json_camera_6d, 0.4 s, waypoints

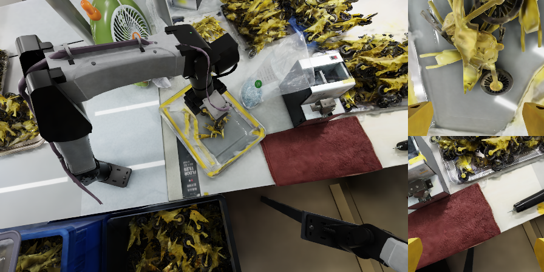R 495 -37 220, 18 -21 96, 97 20 -14, 94. L 13 -118 523, 15 21 97, -78 63 -1, 75. Camera 540, -7 -26 -96
{"right": {"position": [0.495, -0.037, 0.220], "rotation": [0.167, -0.957, -0.238, 0.970, 0.203, -0.137], "gripper": 0.094}, "left": {"position": [0.013, -0.118, 0.523], "rotation": [0.612, 0.748, -0.258, -0.776, 0.630, -0.015], "gripper": 0.075}}

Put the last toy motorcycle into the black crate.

{"right": {"position": [0.495, -0.037, 0.219], "rotation": [0.166, -0.957, -0.240, 0.970, 0.202, -0.137], "gripper": 0.094}, "left": {"position": [0.010, -0.101, 0.569], "rotation": [0.620, 0.745, -0.245, -0.782, 0.611, -0.120], "gripper": 0.076}}
